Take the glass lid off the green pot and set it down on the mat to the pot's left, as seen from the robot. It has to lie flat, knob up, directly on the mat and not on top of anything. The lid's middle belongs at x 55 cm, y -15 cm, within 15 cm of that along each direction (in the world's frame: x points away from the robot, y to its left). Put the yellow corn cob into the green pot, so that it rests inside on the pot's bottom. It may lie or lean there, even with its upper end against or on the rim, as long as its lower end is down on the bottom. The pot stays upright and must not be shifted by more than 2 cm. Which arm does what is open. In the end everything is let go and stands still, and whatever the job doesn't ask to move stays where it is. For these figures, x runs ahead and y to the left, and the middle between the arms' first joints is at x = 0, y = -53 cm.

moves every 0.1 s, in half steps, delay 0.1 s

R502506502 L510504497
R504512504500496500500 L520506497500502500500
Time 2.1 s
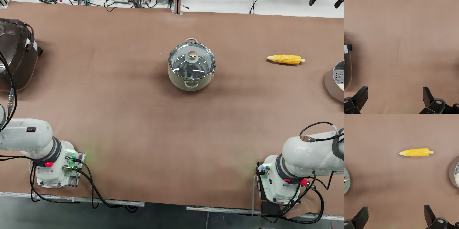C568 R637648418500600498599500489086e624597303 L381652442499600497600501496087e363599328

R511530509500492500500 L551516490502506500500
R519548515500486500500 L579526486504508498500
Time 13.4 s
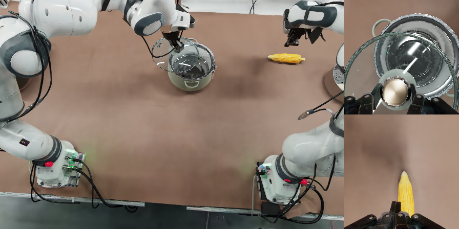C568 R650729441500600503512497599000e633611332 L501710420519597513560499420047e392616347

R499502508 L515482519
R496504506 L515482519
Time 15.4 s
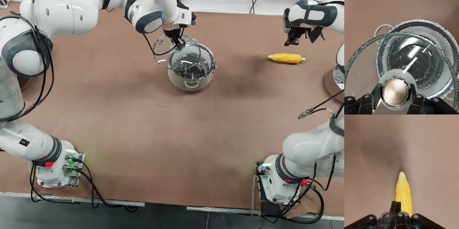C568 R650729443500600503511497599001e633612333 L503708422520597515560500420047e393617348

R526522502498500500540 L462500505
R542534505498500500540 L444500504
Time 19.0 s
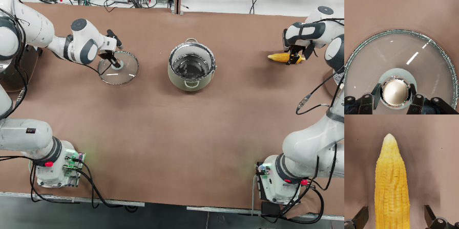C568 R668765446499600500509500600086e644633350 L418756430520597515560500420047e368611350

L496500494
L496500494
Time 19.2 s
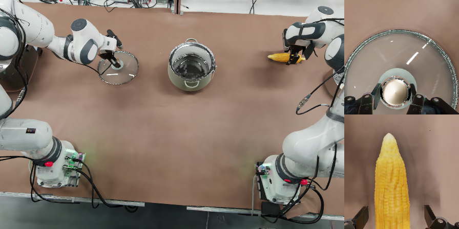C568 R668765446500600500509500600086e644633350 L418756430520597515560500420047e368611350

L496500494
R500498498500500500460 L496500494
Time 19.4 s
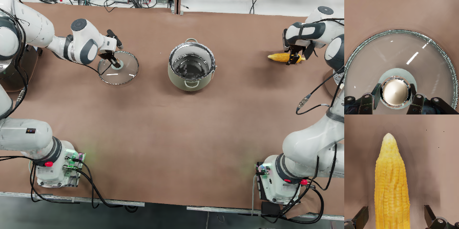C568 R668765446500600500509500600086e644633350 L418756430520597515560500420047e368611350

R500498498500500500460 L496498494
R500498498500500500460 L496498494
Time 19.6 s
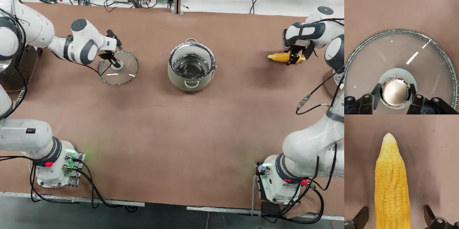C568 R668766446500600500509500600077e644633350 L418756430520597515560500420047e368611350

R500498498500500500460 L496498494
R500498498500500500460 L496498494
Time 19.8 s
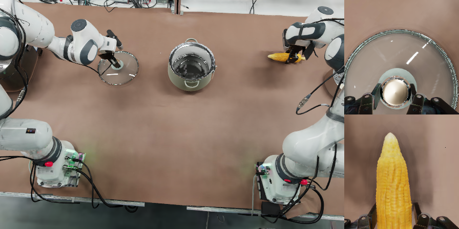C568 R668766446500600500509500600050e644633350 L418756430520597515560500420047e368611350

R500498498500500500460 L496498494
R500498498500500500460 L496498494
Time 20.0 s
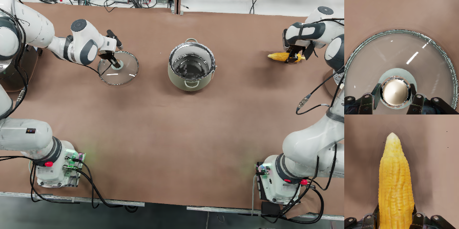C568 R668766446500600500509500600044e644633350 L418756430520597515560500420047e368611350

R500498498500500500460 L496498496
R500498498500500500460 L496498496
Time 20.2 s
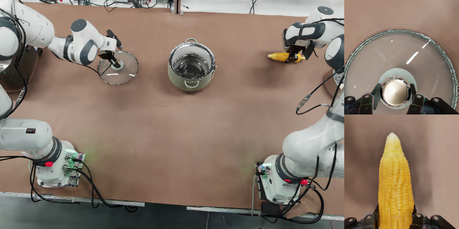C568 R668766446500600501509500600044e644633350 L418756430520597515560500420047e368611350

L496498496
L496498496
L496498496
L496498496
R496488496 L496498496
R492478497 L496498496
R484452495 L496498496
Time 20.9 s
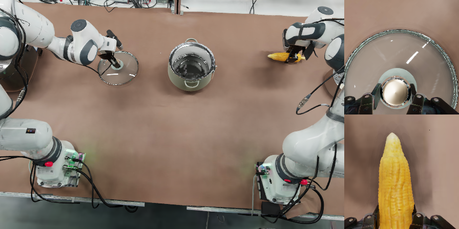C568 R668765446500600501510499600043e643632349 L418756430520597515560500420047e368611350

R475426494 L498496496
R457390491 L498496498
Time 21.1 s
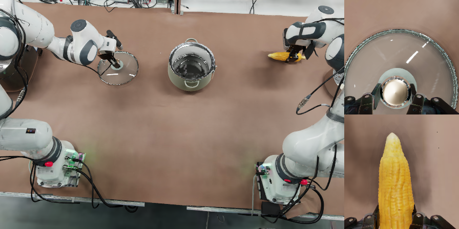C568 R668763446500600501510499600043e643631349 L417756429520597515560500420047e368611350

R441360484
R420342478496504504490 L502496500
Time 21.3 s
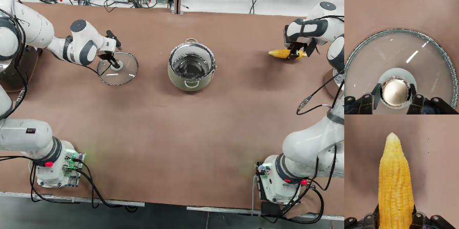C568 R666756446500600502510498600043e641627346 L417756429520597515560500420047e368611350

R408336473496506506490 L502496502
R391346468499508510490 L502496502
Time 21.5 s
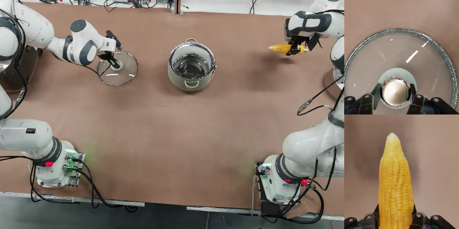C568 R659742446500600502511498599043e638620340 L417756429520597515560500420047e368611350

R377360467501510512490 L502496502
R359382464501514516490 L502496502
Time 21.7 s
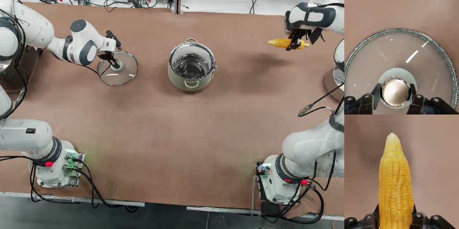C568 R651730444500600503513498599043e635614335 L417756429520597515560500420047e368611350

R347396463501514518490 L502496502
R337416464501516520490 L502496502
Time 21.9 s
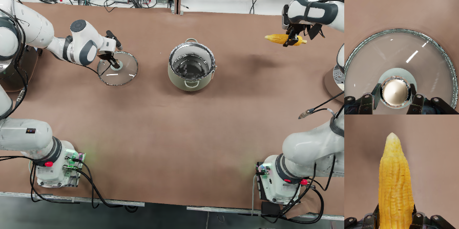C568 R641722443497600504517497599043e631609330 L417756429520597515560500420047e368611350

R331430464501516520490 L502496502
R325450463501518520490 L502496502
